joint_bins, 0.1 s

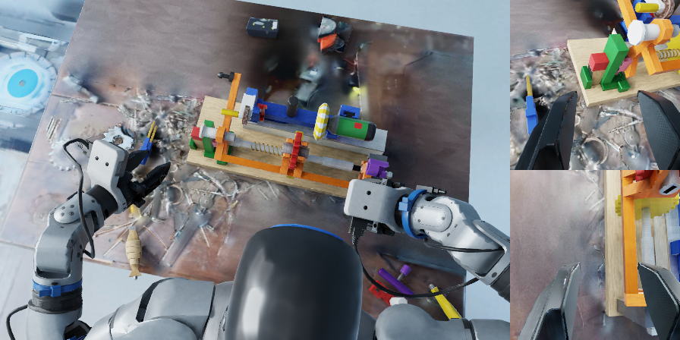R joints -76 -96 63 -47 64 29 29, 209 -74 140, 23 61 -76, 96 -4 26, 43. L joints 33 54 60 -34 -72 55 -30, 218 248 133, 80 -41 -43, -35 -91 23, 44. Camera -1 41 859, 31 6 -95, 19 -98 0

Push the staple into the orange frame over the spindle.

128 128 128 128 128 128 128 133 130 126 124 129 137 128 133 136
